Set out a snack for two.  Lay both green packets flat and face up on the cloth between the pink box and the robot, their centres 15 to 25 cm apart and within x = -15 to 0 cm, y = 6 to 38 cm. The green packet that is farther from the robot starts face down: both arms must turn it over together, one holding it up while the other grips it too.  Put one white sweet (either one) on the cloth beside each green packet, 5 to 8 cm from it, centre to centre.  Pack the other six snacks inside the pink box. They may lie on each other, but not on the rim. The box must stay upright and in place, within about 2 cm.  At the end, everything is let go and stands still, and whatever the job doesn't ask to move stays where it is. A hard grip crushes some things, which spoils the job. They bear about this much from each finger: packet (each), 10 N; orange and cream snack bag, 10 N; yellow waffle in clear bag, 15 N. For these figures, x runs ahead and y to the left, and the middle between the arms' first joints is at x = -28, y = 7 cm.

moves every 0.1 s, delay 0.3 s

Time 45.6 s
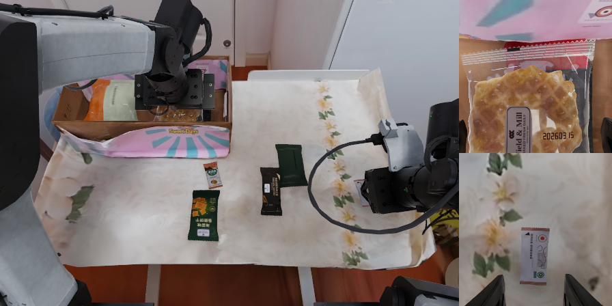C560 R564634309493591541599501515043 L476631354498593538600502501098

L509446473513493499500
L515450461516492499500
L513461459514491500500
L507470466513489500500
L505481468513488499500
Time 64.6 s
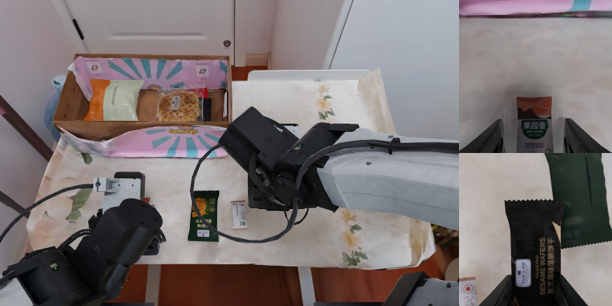C560 R520634310503591540600498499031 L460642303498567574600501502044

hold
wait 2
R490481509502500502500 L500487500
R481462518503500503500 L500474500
R474445525503500503500 L497459505503500497500
R476441525 L491454506503500497500
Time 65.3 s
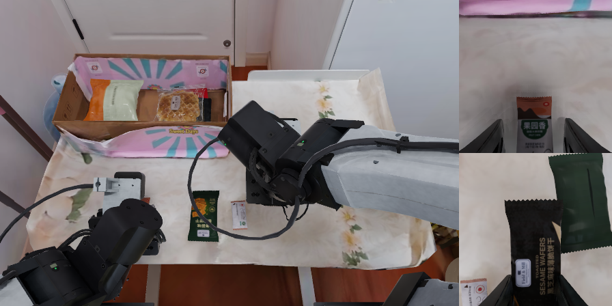C560 R519631311502591541600498499031 L459643302496568573600504501044

R478457523 L472454504504500497500
R479472522500499500500 L458456502503502498500
R474492527 L462462501503507500500
R469504533498499497500 L477467500503516502500
R459511543496499496500 L500478502503521502500
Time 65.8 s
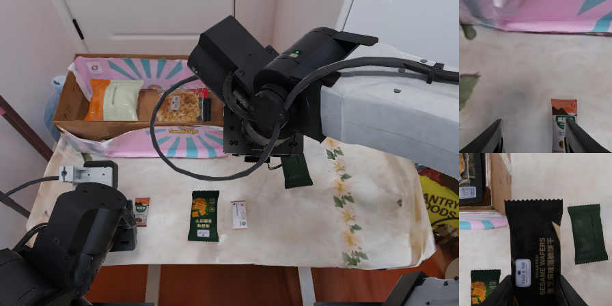C560 R508606322497589546600504499031 L443628301487569572598500517044

R454513549496499496500 L513483505504521501500
R447511557498499498500 L517488505503518501500
R445510559500499500500 L509490503502510501500
R449523555501499501500 L504490503502505501500
R455537550501499501500 L502490502502503500500
